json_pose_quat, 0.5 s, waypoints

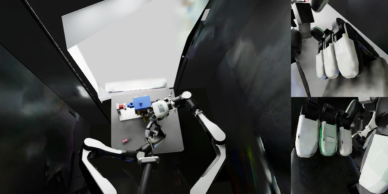R 409 -45 147, -67 16 -72, 12 -94 -33, 30, tips 47 96 70, 52 43 77, 23 78 2, 36 76 -13, 48 75 -28. L 396 -34 106, 94 20 -27, 10 -94 -34, 16, tips 30 -96 63, 34 -58 69, 9 -85 -1, 27 -83 -16, 40 -82 -29. Camera 74 8 1189, 43 0 -90, -4 -100 -2
{"right": {"position": [0.409, -0.045, 0.147], "rotation": [0.132, -0.920, -0.118, 0.349], "gripper": 0.030, "thumb": [0.047, 0.096, 0.070], "index": [0.052, 0.043, 0.077], "middle": [0.023, 0.078, 0.002], "ring": [0.036, 0.076, -0.013], "little": [0.048, 0.075, -0.028]}, "left": {"position": [0.396, -0.034, 0.106], "rotation": [0.169, -0.796, 0.059, -0.579], "gripper": 0.016, "thumb": [0.030, -0.096, 0.063], "index": [0.034, -0.058, 0.069], "middle": [0.009, -0.085, -0.001], "ring": [0.027, -0.083, -0.016], "little": [0.040, -0.082, -0.029]}}

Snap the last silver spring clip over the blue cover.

{"right": {"position": [0.399, -0.044, 0.136], "rotation": [0.131, -0.921, -0.114, 0.349], "gripper": 0.027}, "left": {"gripper": 0.000, "thumb": [0.030, -0.097, 0.064], "index": [0.034, -0.057, 0.069]}}
